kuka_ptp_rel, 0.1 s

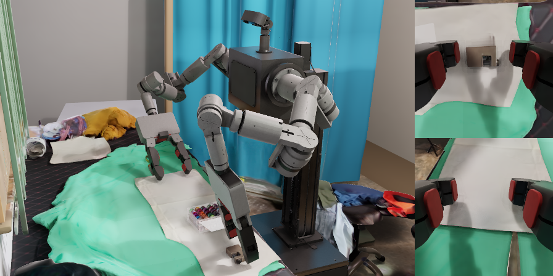R joints -49 60 56 -99 -91 -87 130, 378 -45 41, -10 74 -66, 99 13 -1, 106. L joints -143 -43 129 -81 -73 119 154, 337 566 51, -27 -8 -96, 1 100 -9, 106. Camera 856 1679 849, -32 -88 -34, -94 34 0

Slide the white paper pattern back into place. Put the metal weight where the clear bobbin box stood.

R: PTP_REL {A1 -0.11, A2 0.01, A3 -0.04, A4 0.08, A5 -0.07, A6 0.08, A7 -0.15}
L: GRIP(105.9)
